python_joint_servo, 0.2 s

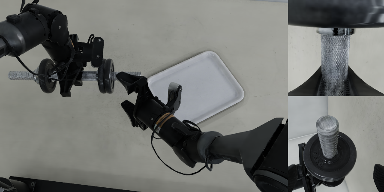R joints 56 108 -33 8 -57 99, 270 56 128, 62 74 -26, -32 -7 -95, 100. L joints -19 101 -67 -3 60 69, 306 189 109, -1 -4 -100, -100 -9 1, 23. Camera 14 -17 708, 39 4 -92, 9 -100 0
right.servo_j([0.985, 1.893, -0.578, 0.140, -0.991, 1.731])
right.gripper.move(0.100)
left.servo_j([-0.334, 1.757, -1.167, -0.050, 1.039, 1.199])
left.gripper.move(0.023)

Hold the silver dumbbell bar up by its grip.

right.servo_j([0.903, 1.838, -0.443, 0.041, -1.011, 1.718])
left.servo_j([-0.336, 1.703, -1.198, -0.049, 1.026, 1.095])
left.gripper.move(0.000)
